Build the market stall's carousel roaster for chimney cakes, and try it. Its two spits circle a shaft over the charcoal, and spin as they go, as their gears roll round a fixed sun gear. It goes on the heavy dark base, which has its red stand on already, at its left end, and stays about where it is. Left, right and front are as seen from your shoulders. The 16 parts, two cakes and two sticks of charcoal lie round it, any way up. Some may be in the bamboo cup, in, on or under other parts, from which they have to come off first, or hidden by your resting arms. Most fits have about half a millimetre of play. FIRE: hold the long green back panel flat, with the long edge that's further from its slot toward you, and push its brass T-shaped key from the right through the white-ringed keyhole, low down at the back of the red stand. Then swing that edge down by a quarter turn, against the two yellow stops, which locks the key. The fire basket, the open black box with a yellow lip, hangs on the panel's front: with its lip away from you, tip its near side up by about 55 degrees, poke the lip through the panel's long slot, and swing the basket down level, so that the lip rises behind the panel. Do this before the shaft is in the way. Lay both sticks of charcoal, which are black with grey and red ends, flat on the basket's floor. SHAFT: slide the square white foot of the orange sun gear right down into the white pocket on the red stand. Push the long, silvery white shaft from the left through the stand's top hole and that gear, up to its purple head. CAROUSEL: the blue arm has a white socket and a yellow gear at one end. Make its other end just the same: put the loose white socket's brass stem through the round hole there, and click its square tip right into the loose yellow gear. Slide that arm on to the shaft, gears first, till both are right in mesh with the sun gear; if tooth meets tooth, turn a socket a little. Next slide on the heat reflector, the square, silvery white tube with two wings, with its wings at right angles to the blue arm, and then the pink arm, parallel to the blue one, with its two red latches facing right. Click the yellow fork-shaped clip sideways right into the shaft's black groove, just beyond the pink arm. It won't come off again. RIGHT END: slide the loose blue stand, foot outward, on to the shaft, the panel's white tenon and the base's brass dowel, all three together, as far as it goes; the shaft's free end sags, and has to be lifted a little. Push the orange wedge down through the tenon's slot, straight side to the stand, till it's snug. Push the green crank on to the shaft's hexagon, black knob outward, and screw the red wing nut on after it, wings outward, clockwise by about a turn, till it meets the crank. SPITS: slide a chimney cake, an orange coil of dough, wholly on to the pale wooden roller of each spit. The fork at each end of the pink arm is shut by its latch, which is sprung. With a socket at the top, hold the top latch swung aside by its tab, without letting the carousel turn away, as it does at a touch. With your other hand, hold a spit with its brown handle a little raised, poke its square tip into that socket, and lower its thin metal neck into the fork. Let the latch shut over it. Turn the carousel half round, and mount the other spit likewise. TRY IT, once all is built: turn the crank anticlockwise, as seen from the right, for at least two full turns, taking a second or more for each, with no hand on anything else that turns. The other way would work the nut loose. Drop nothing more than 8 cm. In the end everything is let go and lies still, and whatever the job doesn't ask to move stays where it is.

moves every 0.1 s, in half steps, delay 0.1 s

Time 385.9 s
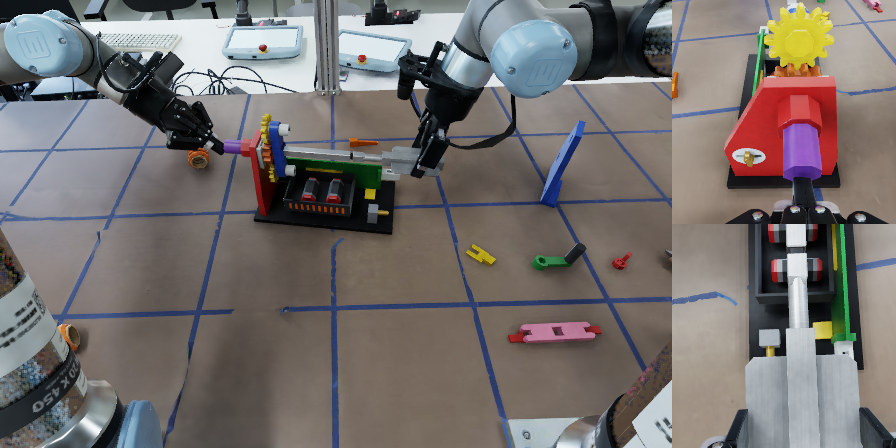C550 R532619385474597502514502599076 L442620397573567488484500401000

R442504510
R446502508
R448502508
R452502508
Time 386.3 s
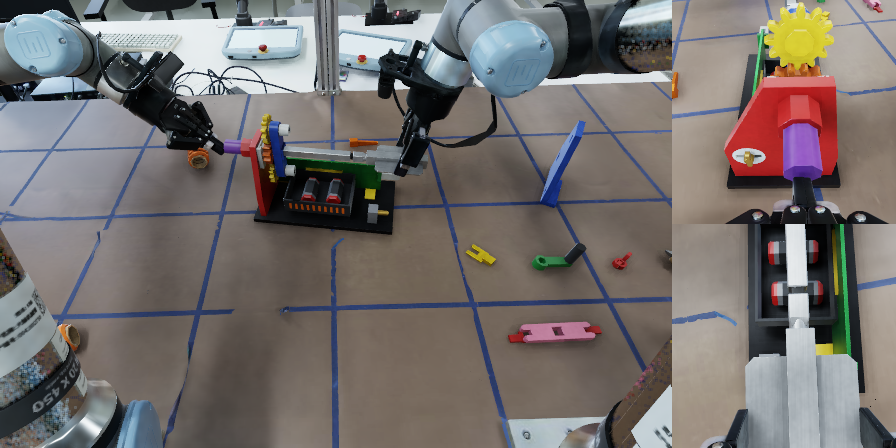C550 R525619386474597502514502599076 L442620397573567488484500401000

R454502506
R460502506
R464504506
R474504504
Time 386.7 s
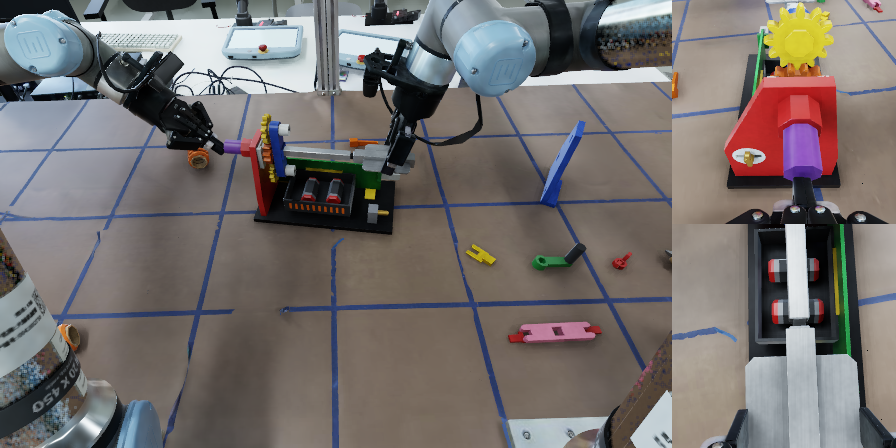C550 R520619387474597502514502599076 L442620397573567488484500401000

R482504502
R490504502
R494502500
hold
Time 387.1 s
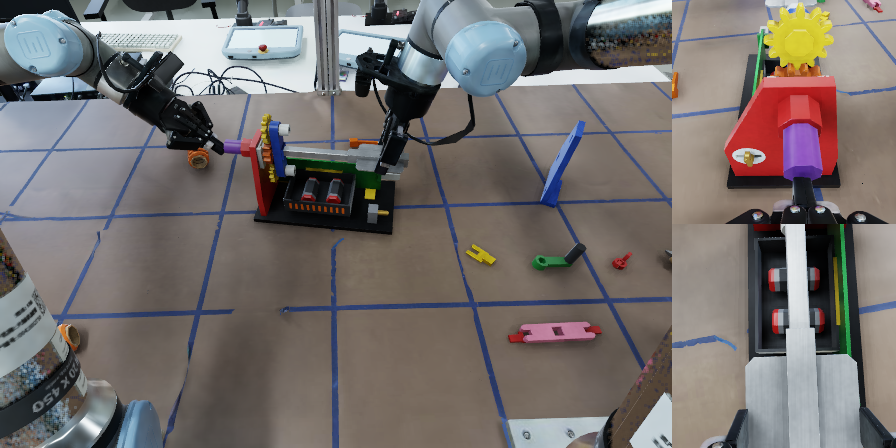C550 R517619387474597502514502599076 L442620397573567488484500401000

hold
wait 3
R486500502
R470500504
R446500508
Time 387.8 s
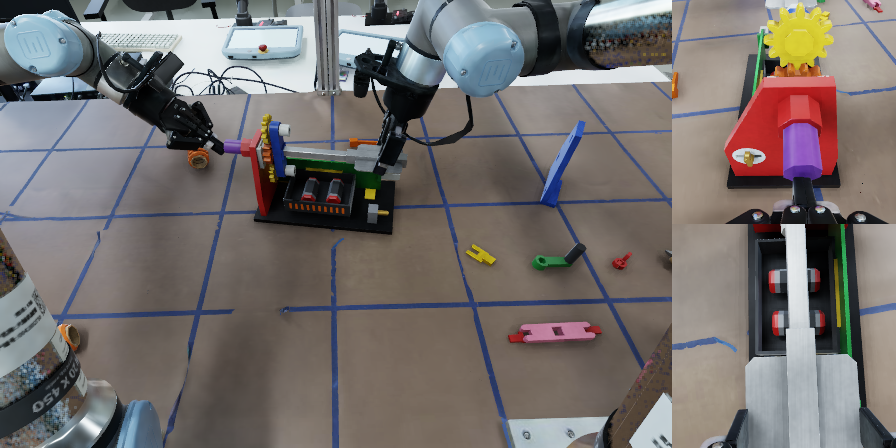C550 R516620387474597501514502599076 L442620397573567488484500401000

R426498509
R412498511
R404498513
R400498513
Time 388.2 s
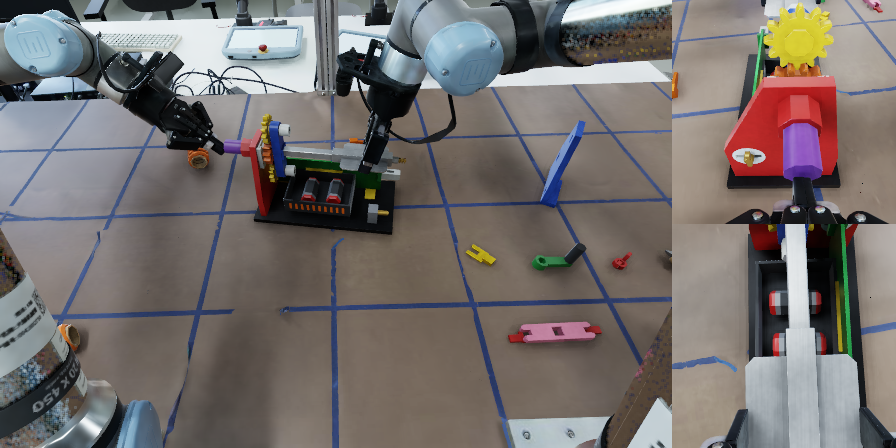C550 R509619388474597501514502599076 L442620397573567488484500401000

R398498513
R408498511
R418498509
R432498507
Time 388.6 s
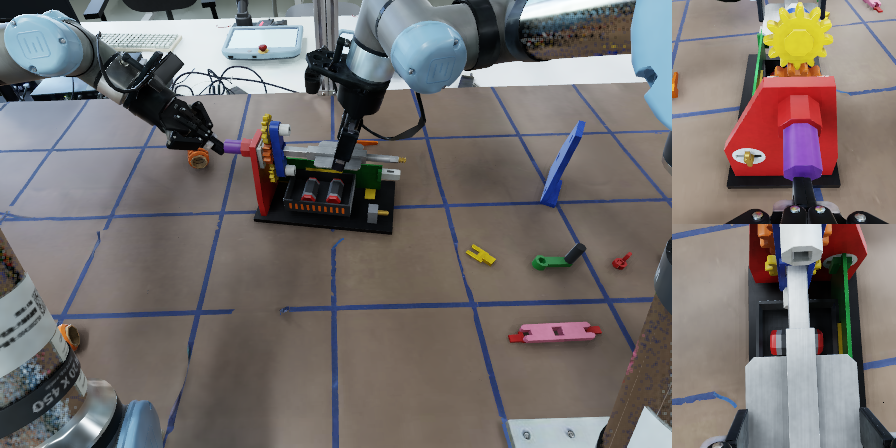C550 R497619390474597501514502599076 L442620397573567488484500401000

R444498508
R454498506
R464498504498500498490
R476498502
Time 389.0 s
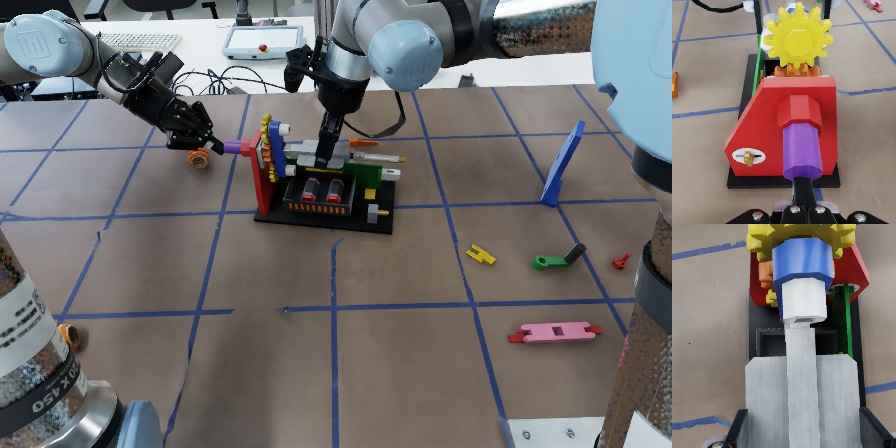C550 R490619391474597501514502599076 L442620397573567488484500401000

R484500502
R492500500
R496500500
hold
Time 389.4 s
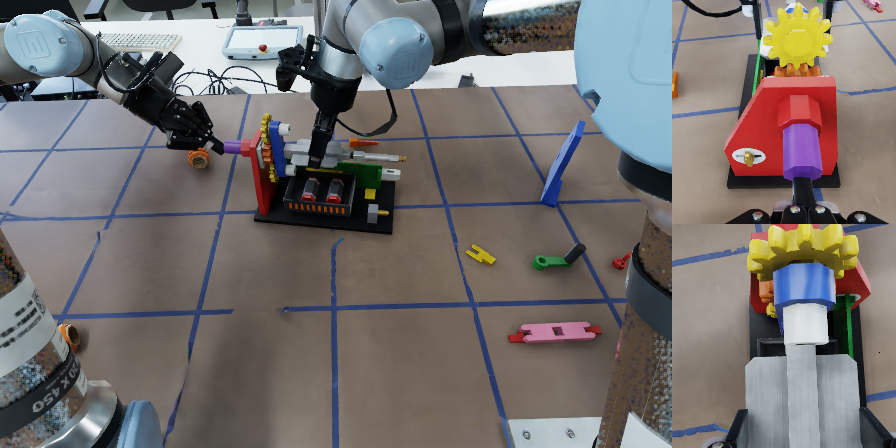C550 R487619391475597501514503599076 L442620397573567488484500401000

hold
hold
R500500500500500500514
R500500500500500500512
R500500500500500500512
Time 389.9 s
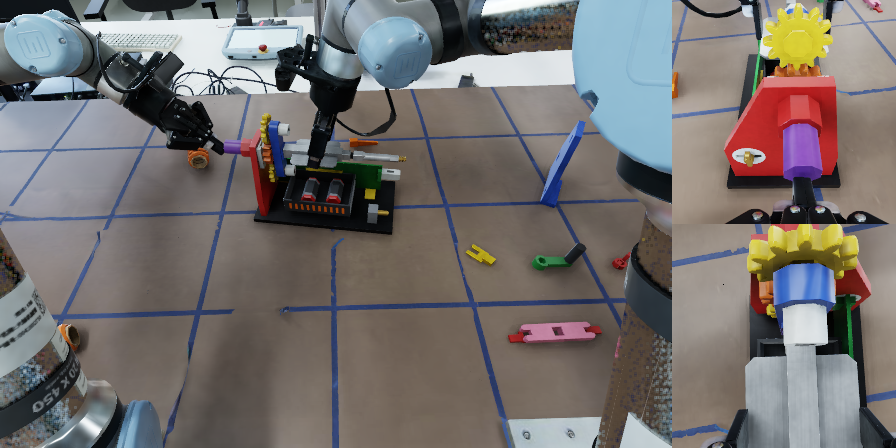C550 R487619391475597501514503599075 L442620397573567488484500401000

R500500500500500500512
R500500500500500500511
hold
R504482500
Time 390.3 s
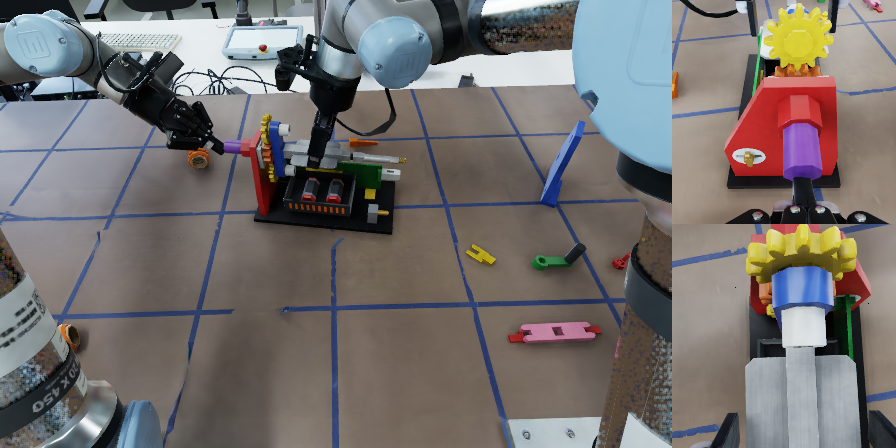C550 R487619391475597501514503599087 L442620397573567488484500401000

R510464500
R518432498
R524404500
R534404490502500498463
R542412482502500494463
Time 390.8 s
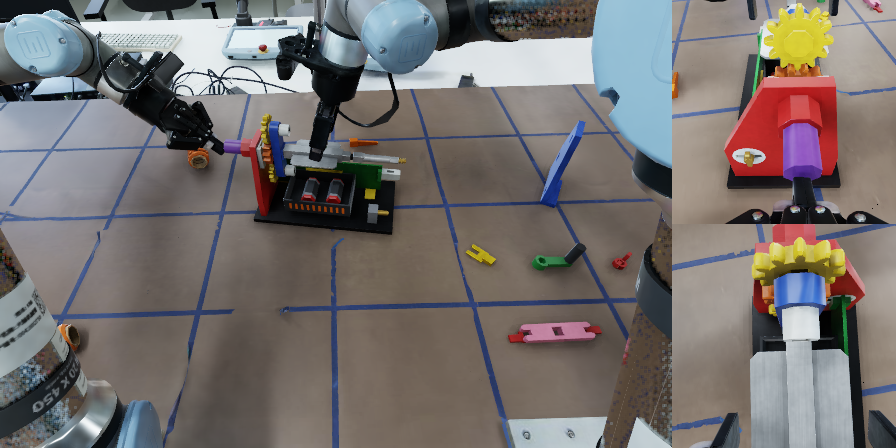C550 R489613391475597500514503599087 L442620397573567488484500401000

R562450456500498482463
R583486435500496472490
R607520405498494458477
R627546383498492448492
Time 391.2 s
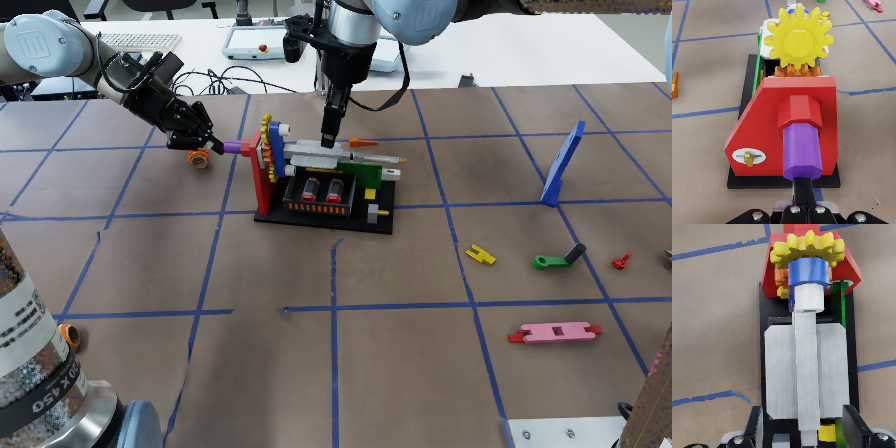C550 R495606387481598500514502599054 L442620397573567488484500401000

R641560367498490442500
R651568359498490438500
R655570355499490436500
R657572353499490436500
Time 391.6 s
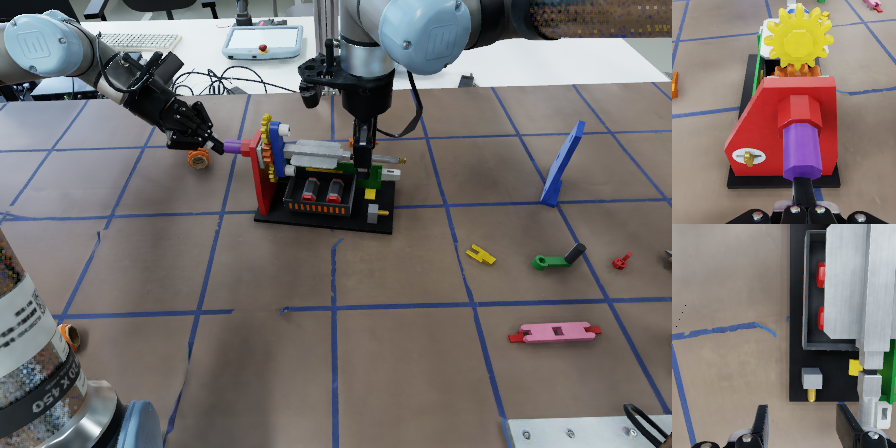C550 R511613372504600499510500599050 L442620397573567488484500401000

R657572353499490436500
R657572351499490436500
R657572353499490436500
R657572351499490434500
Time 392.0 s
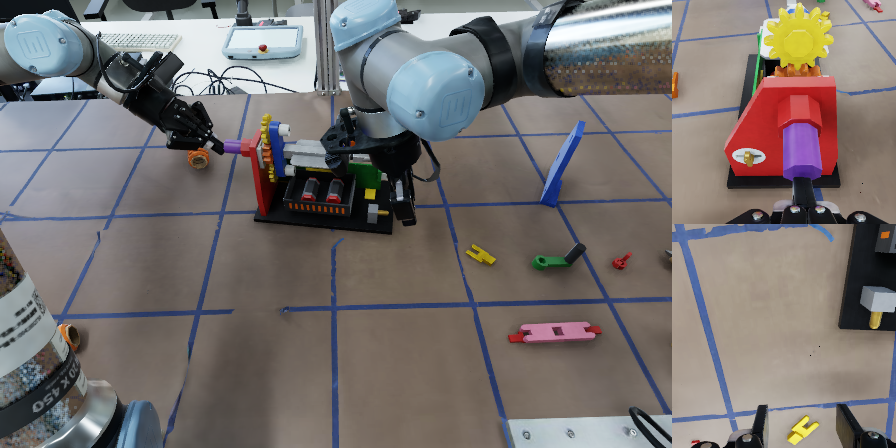C550 R530622354531595499506499600050 L442620397573567488484500401000

R657570351499490434500
R655570353499490434500
R647566359498490438500
R639562367498490442500
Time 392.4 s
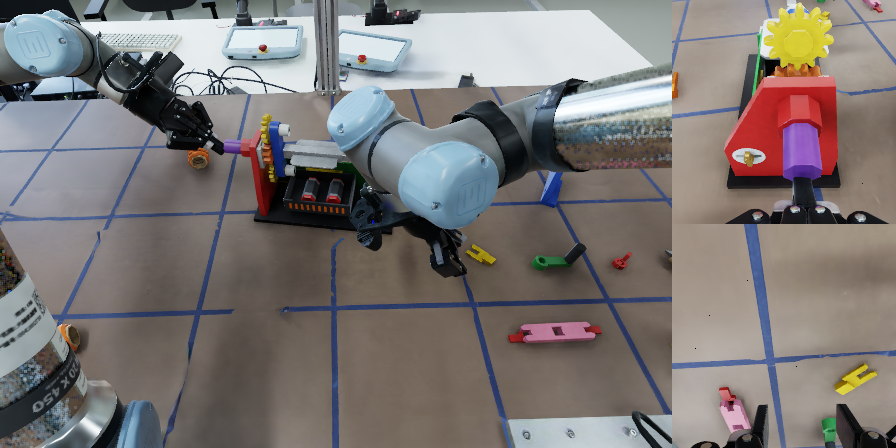C550 R549631336556583500502499600050 L442620397573567488484500401000

R617552387498490450500
R599542407500492458500
R579536425500494466500
R564530439500496472500
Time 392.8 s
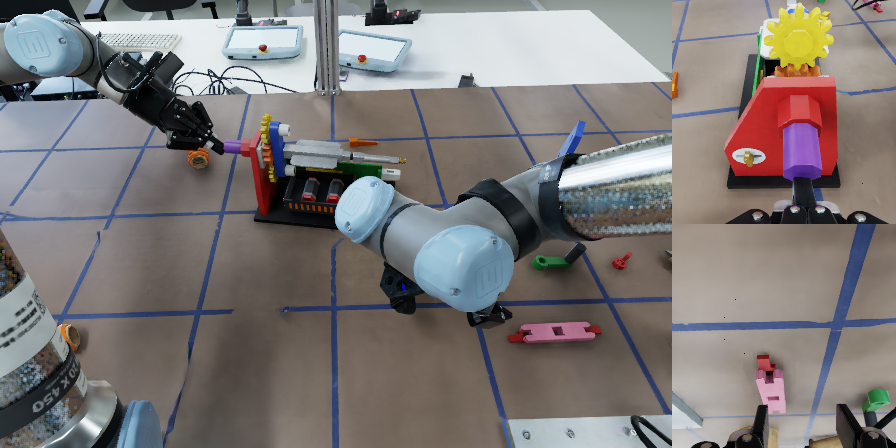C550 R564638322572569502498500600050 L442620397573567488484500401000

R544520456500496482500
R530512472500498488500
R516506484500498494500
R508504492
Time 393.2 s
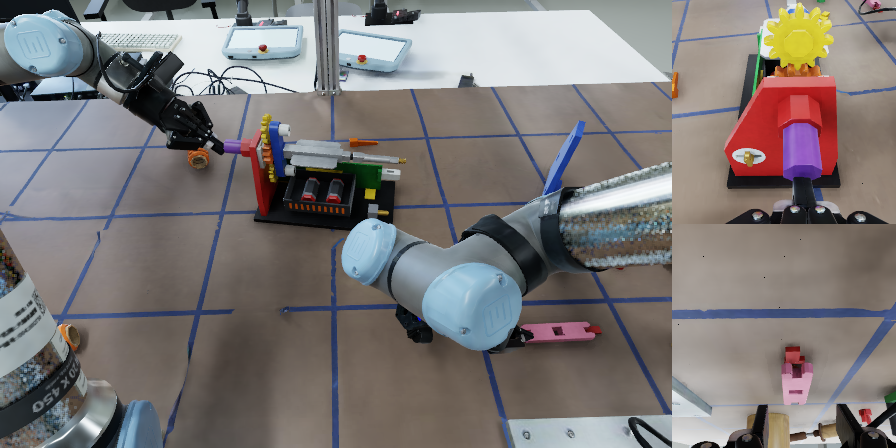C550 R570640316578562503496500600050 L442620397573567488484500401000

R504502496
hold
hold
hold
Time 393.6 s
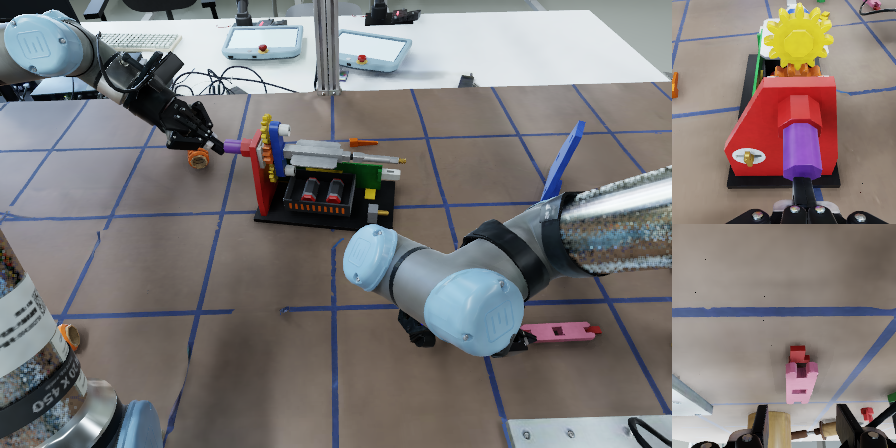C550 R571641315579562503496500600050 L442620397573567488484500401000

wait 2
R514510504
R530520506
R548532508
R560542510
R564544509
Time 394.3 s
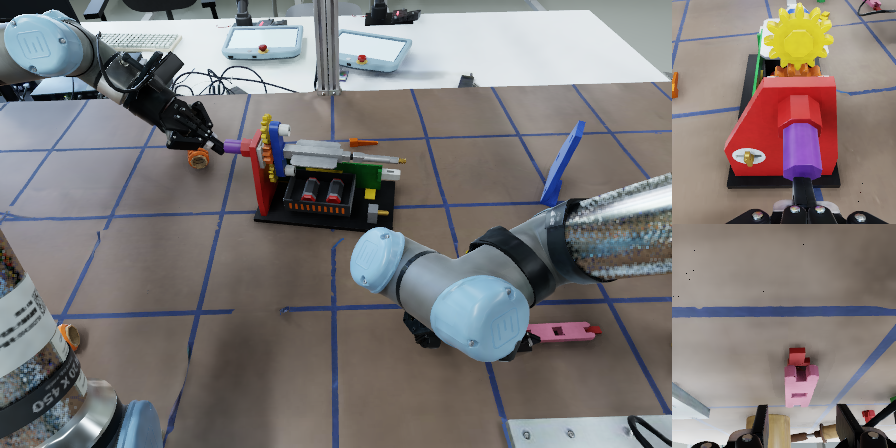C550 R574643316579562503496500600050 L442620397573567488484500401000

R562544506
R554540504
R546534502
R532524502
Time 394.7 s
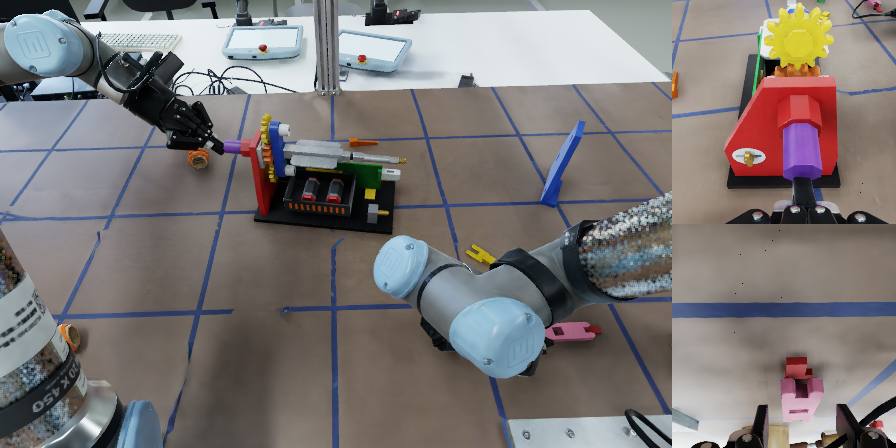C550 R581648317579562503496500600050 L442620397573567488484500401000

R520514500
R512508500500500498460
R506502500500500498460
R502502500500500498460
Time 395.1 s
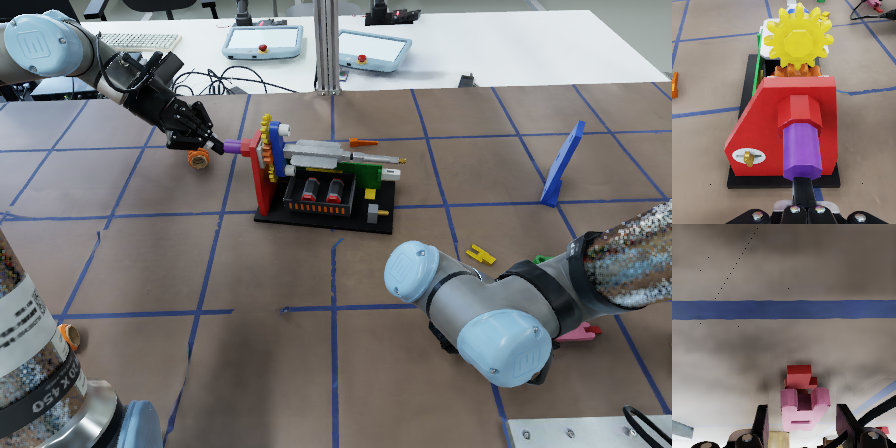C550 R584650317579561503496500600050 L442620397573567488484500401000

hold
R500500500500500500464
R500500500500500500472
R500500500500500500472
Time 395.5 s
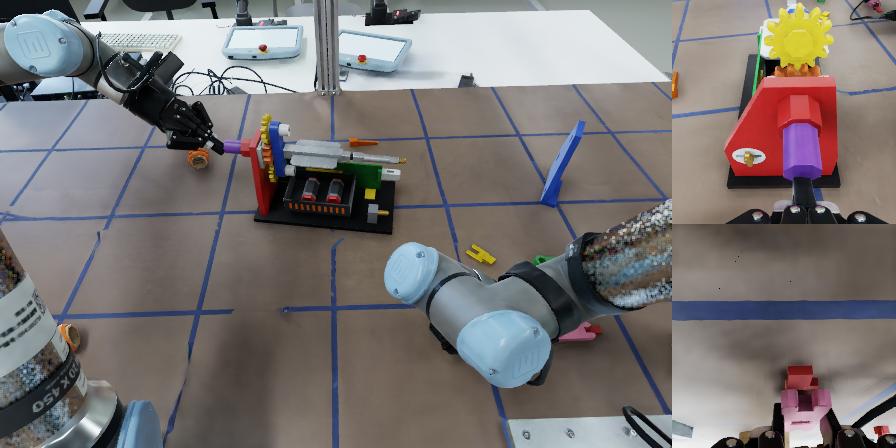C550 R584650317579561503496500600028 L442620397573567488484500401000

R500500500500500500472
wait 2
R500482500
R500464500
R498442502500502502490
R496424506502506504490
R490430514508520510490
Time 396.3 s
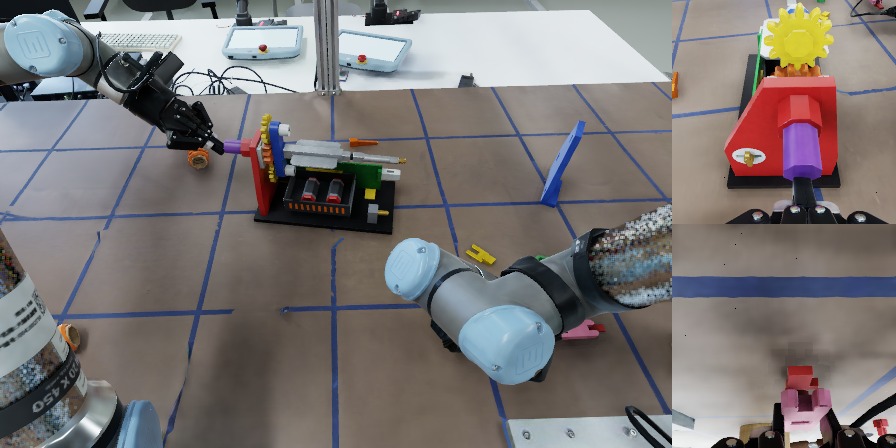C550 R584647317579561503496500600028 L442620397573567488484500401000

R484440522512534514490
R472454536520556524490
R462464548526576530490
R454470560532592534490
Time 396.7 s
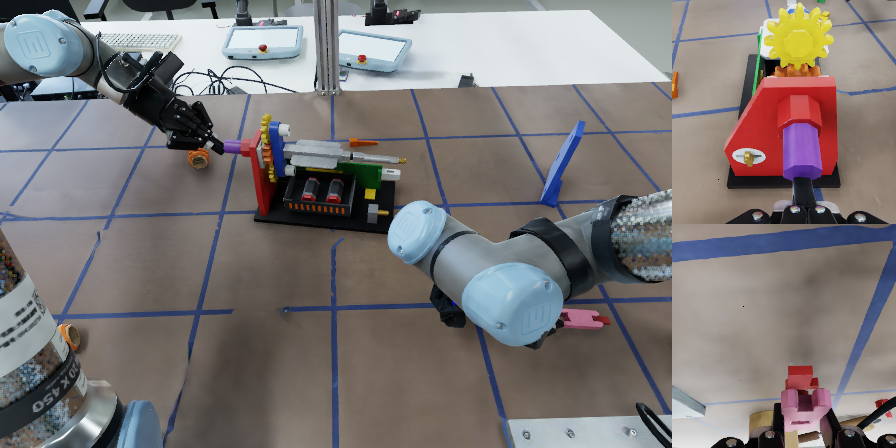C550 R582640319576565496509496599028 L442620397573567488484500401000

R449472568534604536490
R445470576536612530490
R443470580536618526490
R441468584534620514490
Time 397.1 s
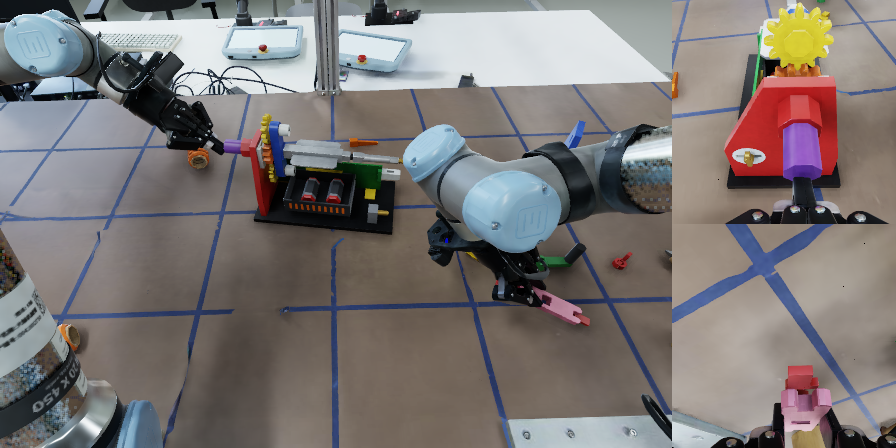C550 R576637327560577478549487586028 L442620397573567488484500401000

R441466586532622506490
R443464588532622496490
R443462590532622486490
R445462594532620474490
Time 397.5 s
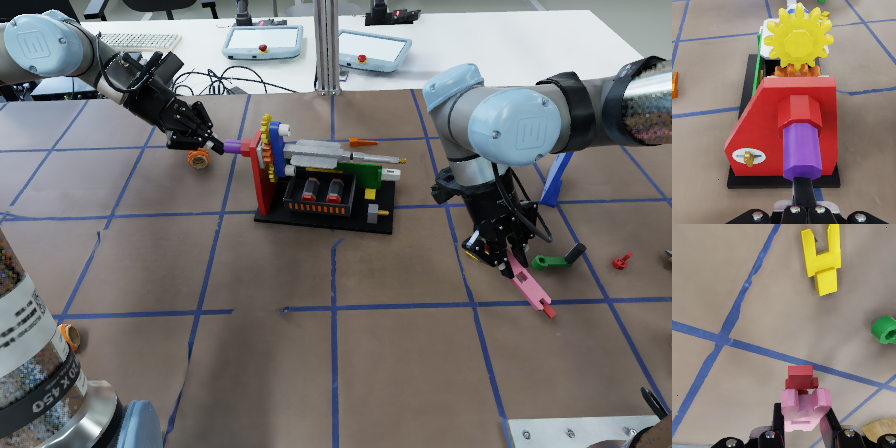C550 R569633337541584464585479549028 L442620397573567488484500401000

R447460596532618466490
R449460598534616456490
R451460600534612450490
R455460600536608442490
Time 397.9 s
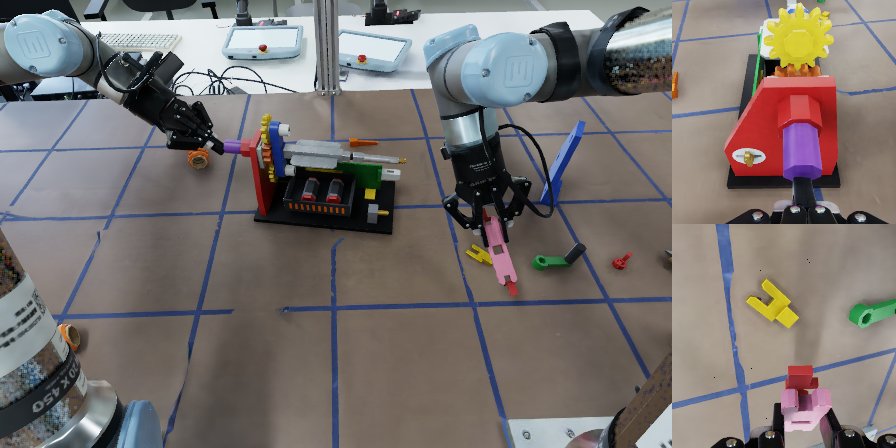C550 R563629348532584457593464499028 L442620397573567488484500401000

R455458600539604436490
R457458600543598430490
R459458600545594426490
R461458602549590424490
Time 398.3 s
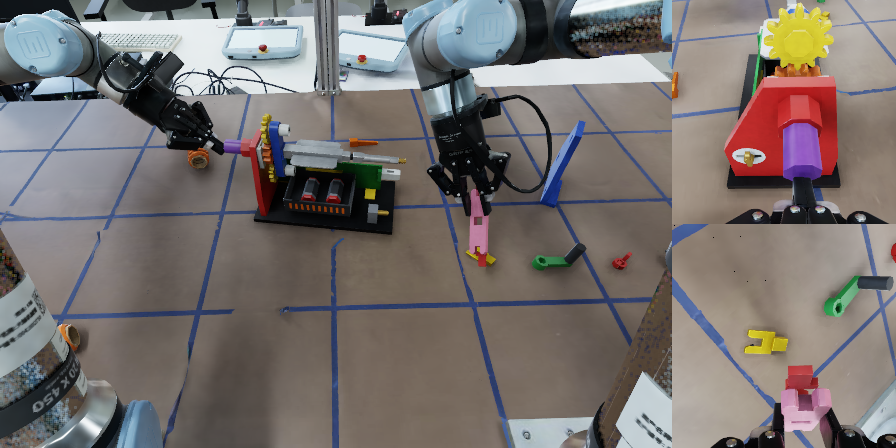C550 R557623362535582456567444450028 L442620397573567488484500401000

R463458602551588422490
R465458600553584424490
R465460596553578426490
R463464584551568434490
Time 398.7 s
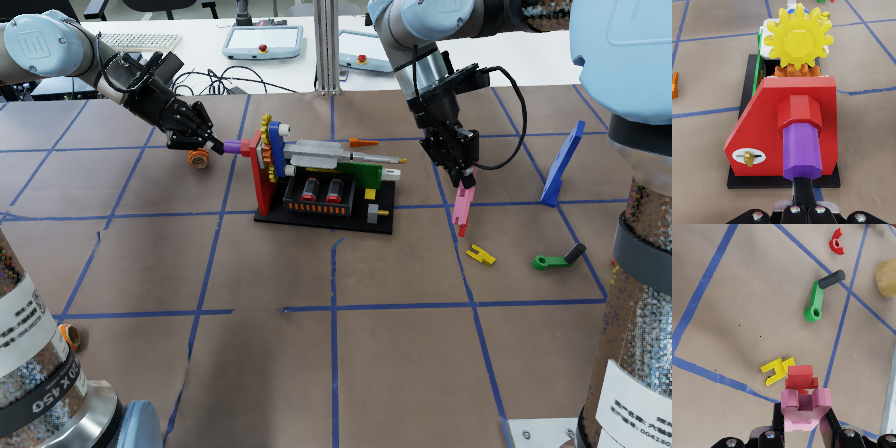C550 R553619373544579457530442424028 L442620397573567488484500401000

R461468574548558442490
R446476556548544456490
R432482543548532468490
R420486529548520478490
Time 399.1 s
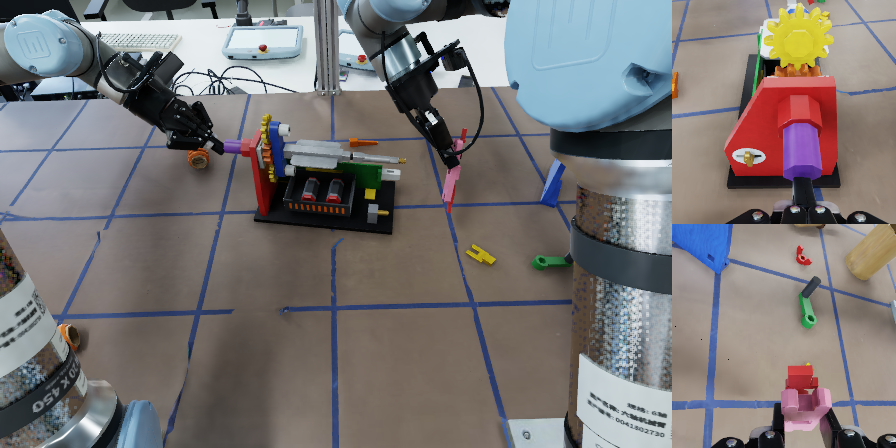C550 R549615382553575461495457410028 L442620397573567488484500401000

R412490521546512486490
R420494515540506490490
R430494509532502494490
R452494506522502496490
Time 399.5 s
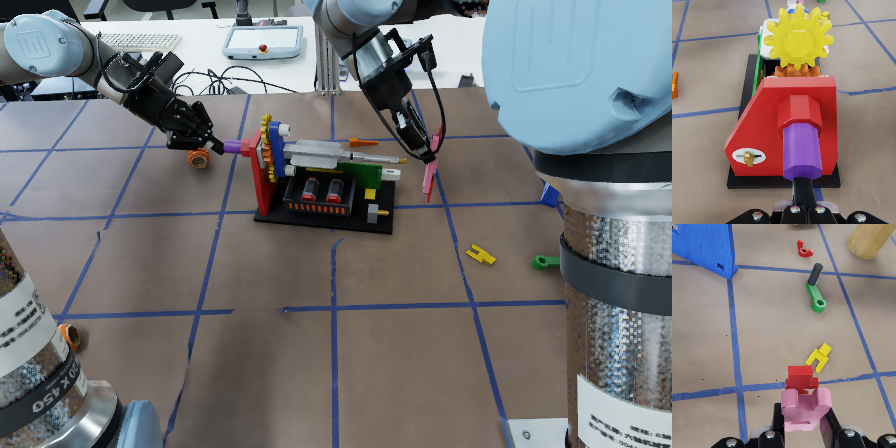C550 R539615385557577472487475404028 L442620397573567488484500401000

R470494502514500498490
R484494502508500498490
R492494500
R496494500
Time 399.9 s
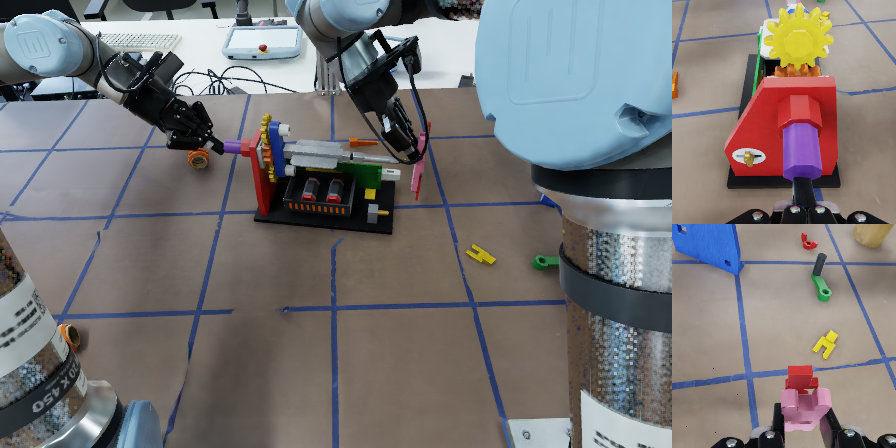C550 R534614385558578477486482403028 L442620397573567488484500401000

R498494500
R500496500
R500496500
hold
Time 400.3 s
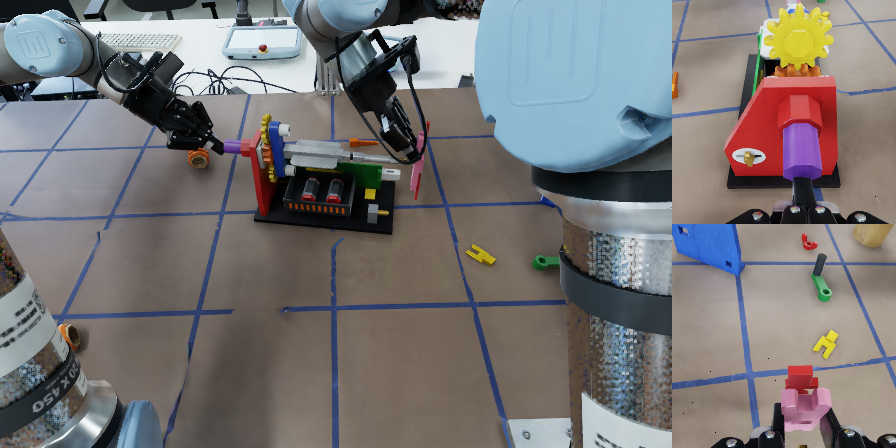C550 R534614385558578478486483403028 L442620397573567488484500401000

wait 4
R494504500
R486506502502500500490
R486506502
R488506502
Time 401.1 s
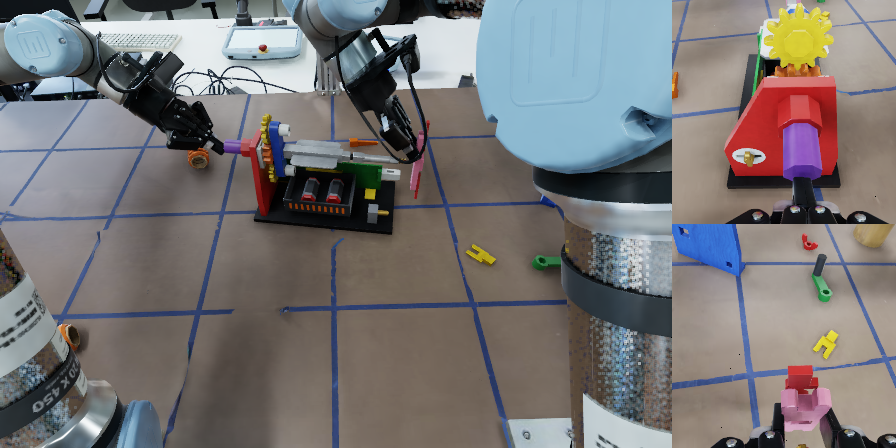C550 R534614385558578478486483402028 L442620397573567488484500401000

R484506504504500500490
R478504504
R470502504506500500490
R464502506508500500490
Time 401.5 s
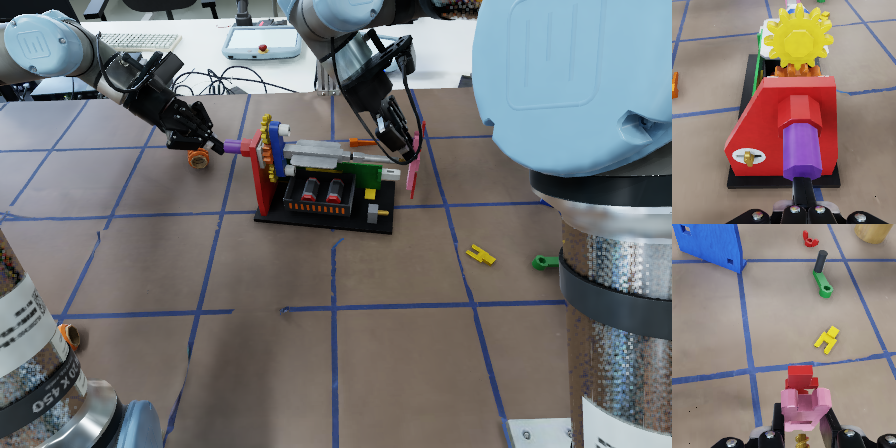C550 R532614385558579479486484402028 L442620397573567488484500401000

R458502506510500498490
R454502508510500498490
R450502508512500498490
R448502508512500498490
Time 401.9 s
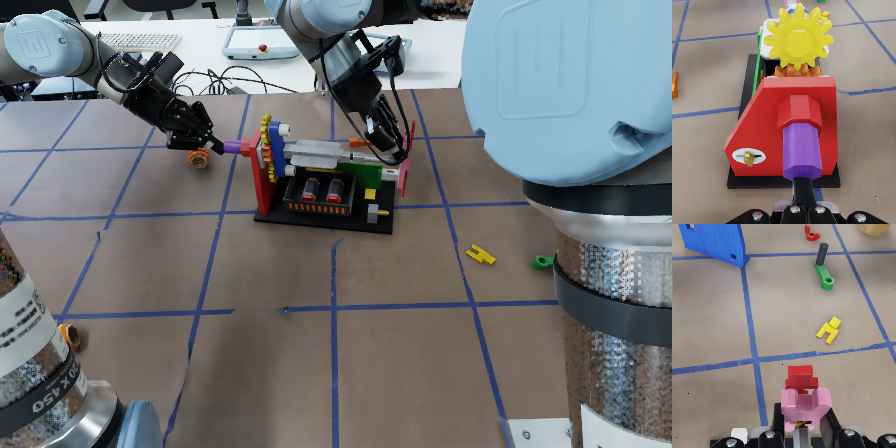C550 R526614386558579483486489402028 L442620397573567488484500401000

R442502508514500498490
R436502507518500498490
R434502507518500496490
R434500509518500496490
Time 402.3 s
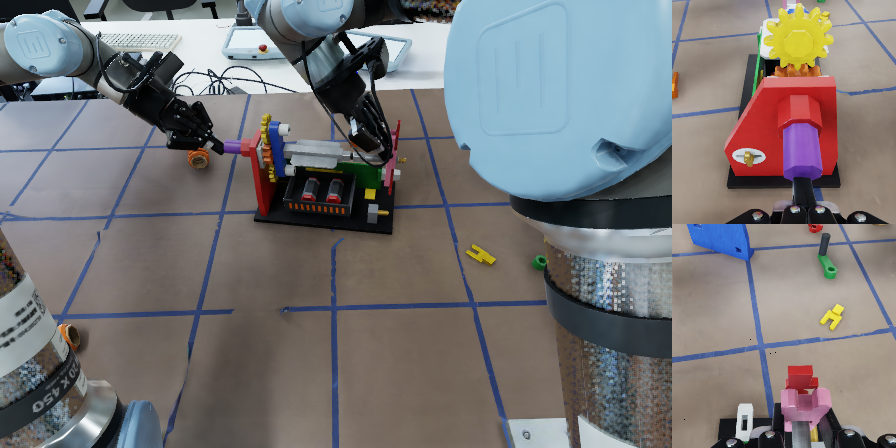C550 R520614387559580487486494401028 L442620397573567488484500401000

R438500510514500498490
R444500510510500498490
R448502508
R452502506
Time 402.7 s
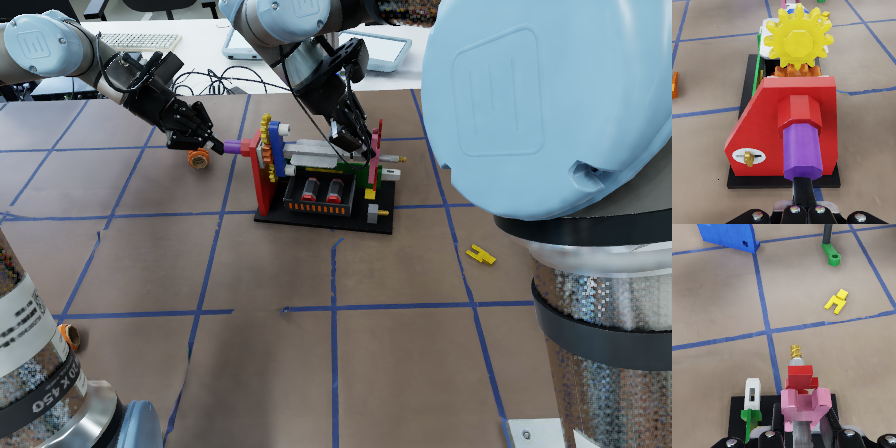C550 R512613388560580492486501401028 L442620397573567488484500401000

R456502506
R458502506
R460502506
R460502506
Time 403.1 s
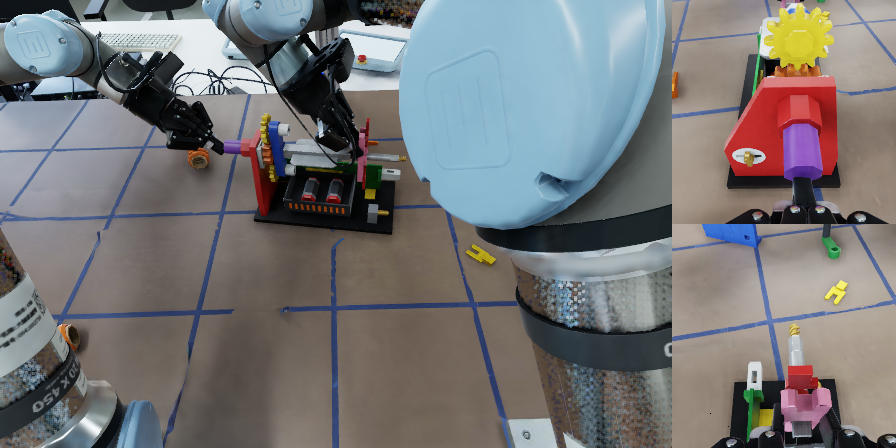C550 R508613388560580493486502401028 L442620397573567488484500401000

R464504506
R468504504
R472504504
R474504504
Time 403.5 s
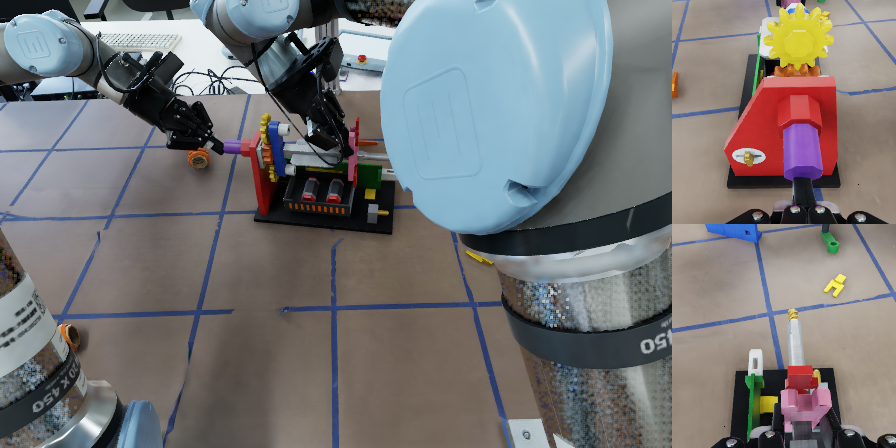C550 R504613389560580493486502401028 L442620397573567488484500401000

R480504502
R486504502
R492504502
R496502500
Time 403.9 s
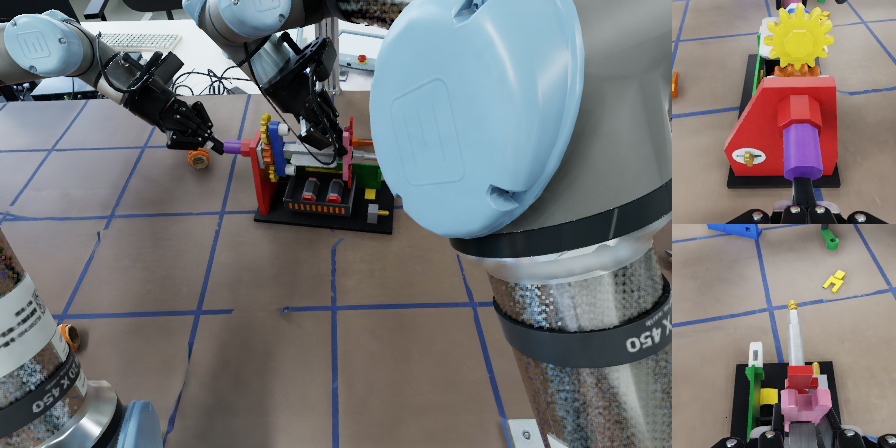C550 R501613389560580493486502401028 L442620397573567488484500401000

R498502500
hold
hold
hold
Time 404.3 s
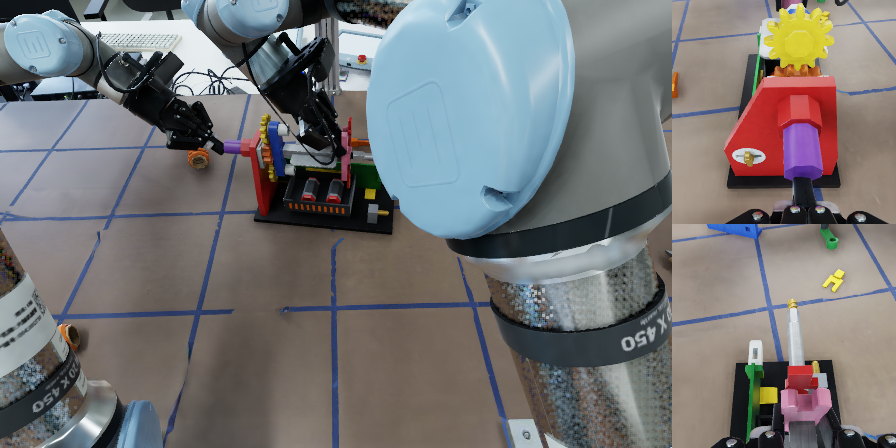C550 R501613389560580493486501401028 L442620397573567488484500401000

hold
R500500500500500500514
R500500500500500500514
R500500500500500500514
R500500500500500500514
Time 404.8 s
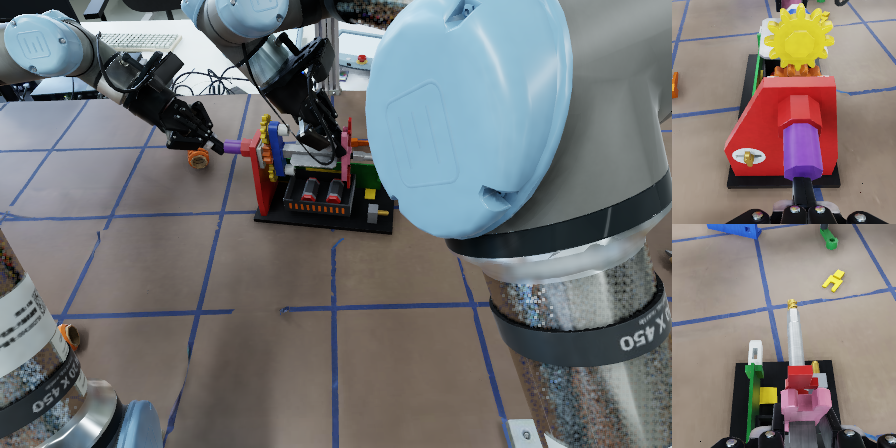C550 R501613389560579493486501401029 L442620397573567488484500401000

R500500500500500500511
hold
R490484502
R478470502
